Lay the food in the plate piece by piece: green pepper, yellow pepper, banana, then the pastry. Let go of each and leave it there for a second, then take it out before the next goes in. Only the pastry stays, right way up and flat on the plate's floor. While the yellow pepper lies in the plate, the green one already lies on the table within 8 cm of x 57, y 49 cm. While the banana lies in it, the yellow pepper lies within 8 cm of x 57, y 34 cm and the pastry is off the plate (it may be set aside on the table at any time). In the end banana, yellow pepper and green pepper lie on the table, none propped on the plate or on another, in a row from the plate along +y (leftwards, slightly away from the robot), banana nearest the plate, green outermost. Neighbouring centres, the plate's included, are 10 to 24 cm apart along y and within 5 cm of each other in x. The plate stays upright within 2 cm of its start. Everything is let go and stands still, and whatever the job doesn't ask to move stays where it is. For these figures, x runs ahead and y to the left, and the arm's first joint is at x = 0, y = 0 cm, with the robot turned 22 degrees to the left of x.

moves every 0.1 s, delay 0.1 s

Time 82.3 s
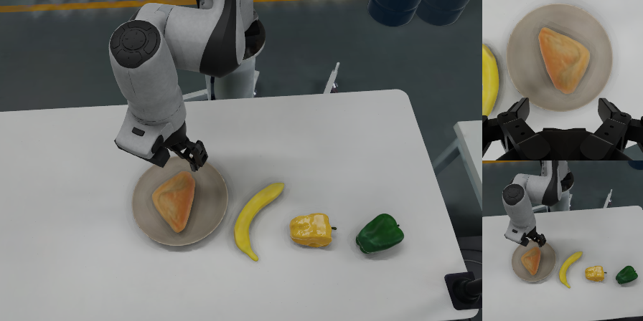C562 R470680344502600499410502544085e489559446

R496504499501500503500
R496503498
R497503497
R498503497
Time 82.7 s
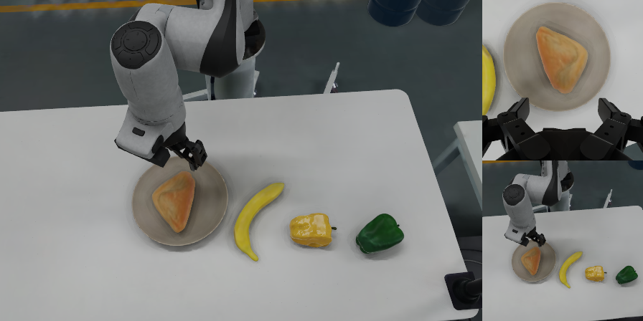C562 R469681345500600500410500544085e489559446

R499502497
R500501496
R500500496
R500499496
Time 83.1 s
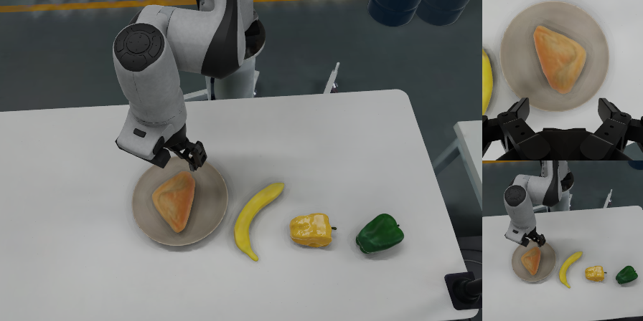C562 R469681345499600500410499544085e489559446

R499499496
R499500497
hold
hold
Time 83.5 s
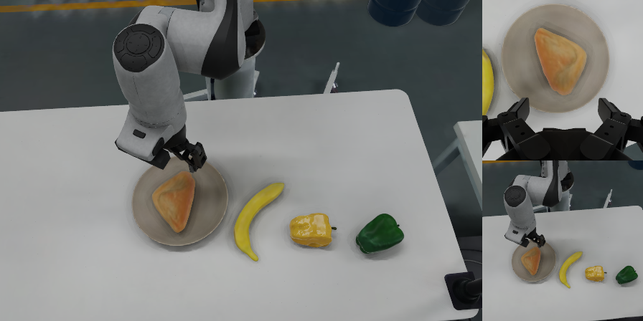C562 R469681344499600500410499544085e489560446

hold
hold
hold
hold
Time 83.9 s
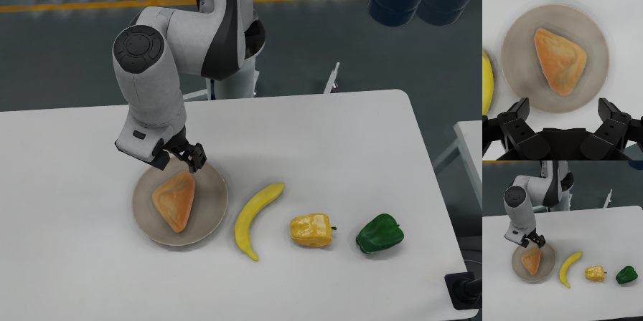C562 R469681344499600500410499544085e489560445

hold
hold
hold
hold
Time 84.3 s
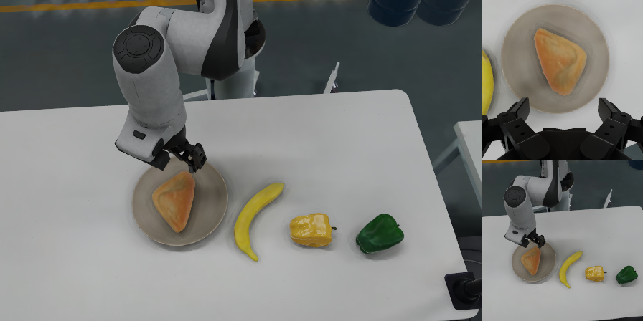C562 R469681344499600500410499544085e489560445

hold
hold
hold
hold
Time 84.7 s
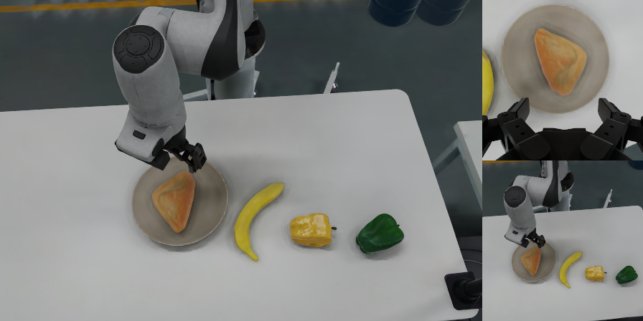C562 R469681344499600500410499544085e489560445

done
